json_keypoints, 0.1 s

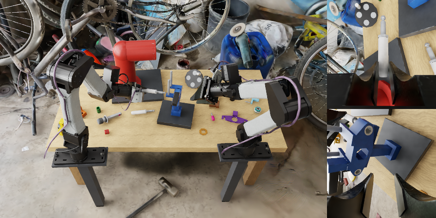R 229 -152 540, 49 68 -54, 18 -69 -70, 38. L 314 75 515, 23 -91 -35, -61 14 -78, 18. Camera -578 26 1402, 66 -3 -75, -4 -100 0
{"right": {"points": [169.8, -233.7, 605.2, 223.5, -132.2, 560.0, 233.8, -171.9, 519.7]}, "left": {"points": [285.7, 184.3, 556.7, 302.2, 77.9, 500.5, 325.2, 72.7, 529.7]}}

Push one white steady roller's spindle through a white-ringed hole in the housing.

{"right": {"points": [169.7, -233.6, 605.1, 223.4, -132.1, 560.0, 233.7, -171.9, 519.6]}, "left": {"points": [298.6, 162.5, 577.6, 321.4, 49.4, 543.2, 330.8, 47.7, 560.8]}}
